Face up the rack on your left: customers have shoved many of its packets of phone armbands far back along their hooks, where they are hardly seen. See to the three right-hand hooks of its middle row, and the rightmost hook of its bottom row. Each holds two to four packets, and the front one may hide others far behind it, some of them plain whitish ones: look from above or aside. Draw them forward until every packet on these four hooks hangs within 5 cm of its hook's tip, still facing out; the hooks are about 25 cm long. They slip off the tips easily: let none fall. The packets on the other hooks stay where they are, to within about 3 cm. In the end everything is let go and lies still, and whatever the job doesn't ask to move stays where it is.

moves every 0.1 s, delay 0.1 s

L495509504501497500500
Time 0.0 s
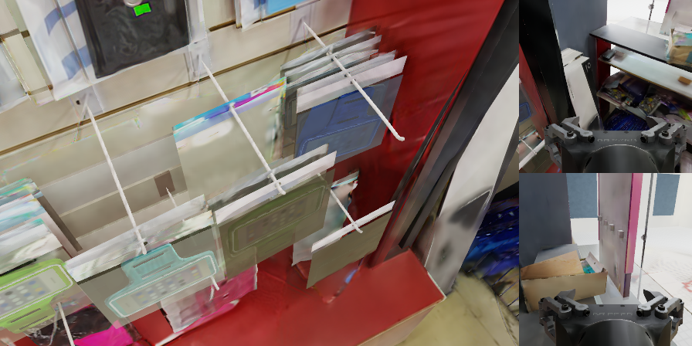C556 R790600312480526594598501520103e794608156 L592602294538557573589498455102e583569153

L489517508501494500500
L483530512502491500488e502493496
L478538516503488500488e501493497
L476547514502486499483
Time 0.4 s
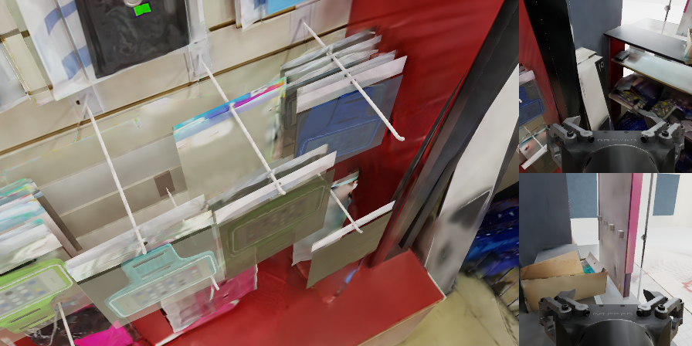C556 R790600312480526594598501520103e794608156 L586610299529555578594501465096e584570153

L475545517503486499489
L475545518503486499486e499515508
L475545518503486499490e498516510
L475546517502486499486
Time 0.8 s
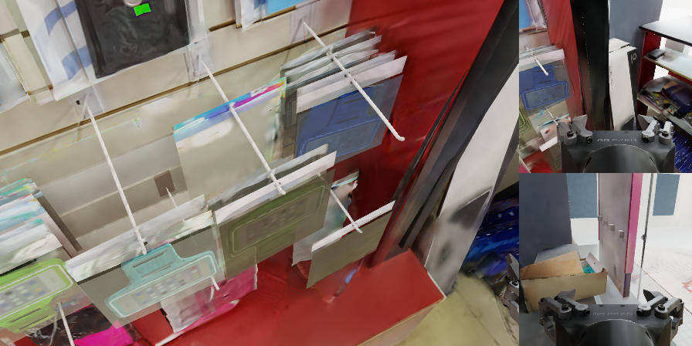C556 R790600312480526594598501520103e794608156 L575629306512551585599502485078e585576154

L474546518503486500490
L475545519503486500485
L474547518503486499489
L474546517503486499485
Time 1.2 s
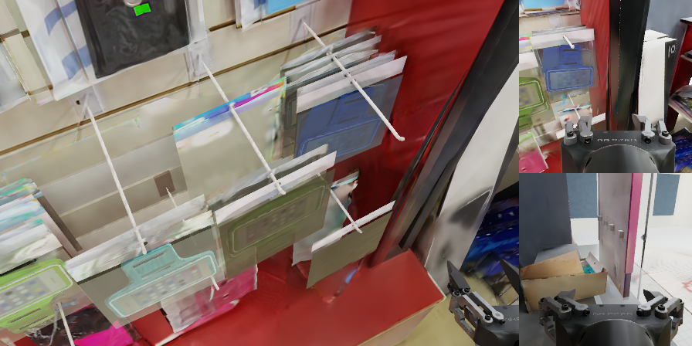C556 R790600312480526594598501520103e794608156 L565644313496547588600502504064e585586160

L473548516502485500490
L473547517503485500486
L474547518503486499490
L474547516502486499486
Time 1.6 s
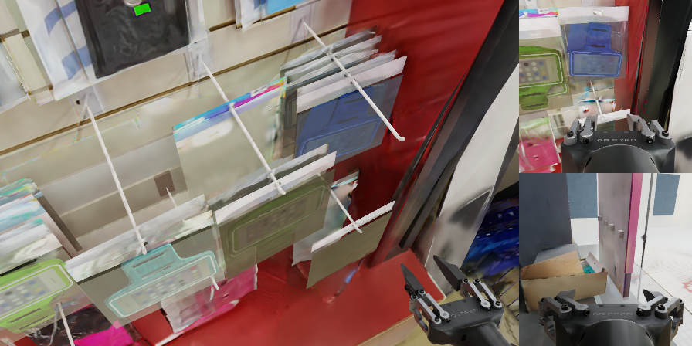C556 R790600312480526594598501520103e794608156 L553665321475542587596501527045e590603170

L474544515502487500491
L481534510502491500491
L487524506501493500495
L493513502500496500500
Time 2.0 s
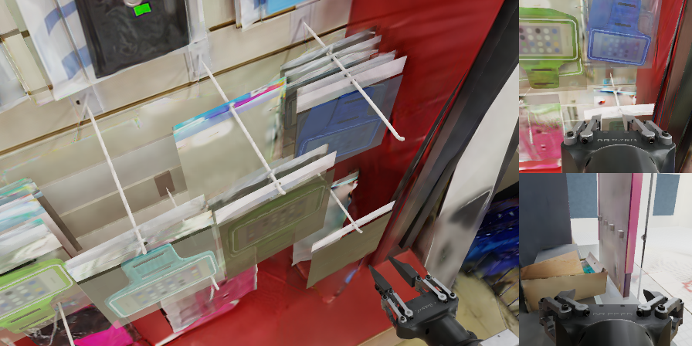C556 R790600312480526594598501520103e794608156 L544679327461538584591500542032e595614181

L499505501
hold
hold
hold
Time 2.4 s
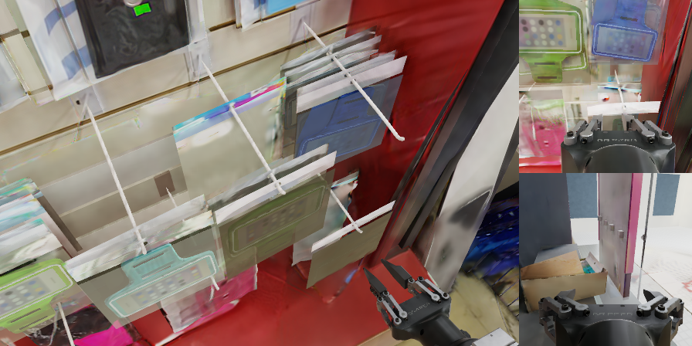C556 R790600312480526594598501520103e794608156 L543681327459539583590500544031e596616183

L499502511
L498505521502500501500
L498508533503500501500
L497514539502499501500
L495512542
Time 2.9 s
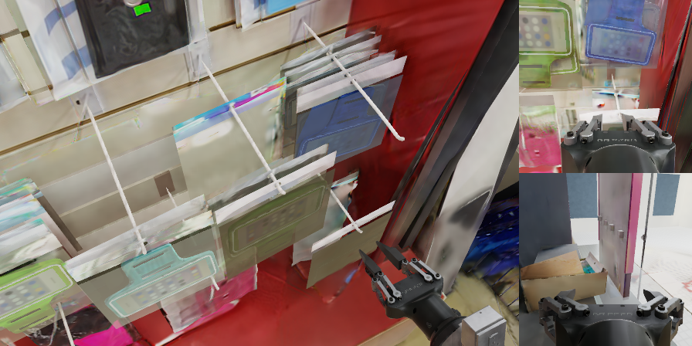C556 R790600312480526594598501520103e794608156 L543683338459535584590500544031e597620193

L493511541501499501500
L488508537500499500500
L486507533498499499500
L482503530496499499500
